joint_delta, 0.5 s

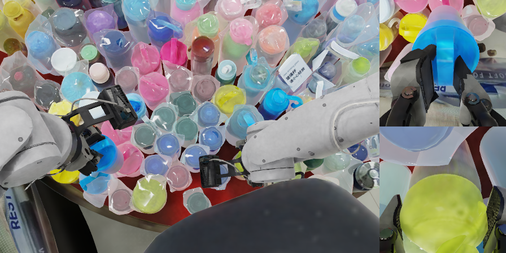R joints 25 -58 -50 -126 -5 14 50, 254 -147 124, 3 0 -100, 98 -21 3, 79. L joints 128 45 -138 -116 -16 -20 -58, 350 155 333, 4 -17 -98, -97 -23 0, 14. Camera 194 21 1049, 20 -7 -98, -31 -95 0

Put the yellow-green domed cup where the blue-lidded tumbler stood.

R475503495517476495497459 L500500500500500500500486
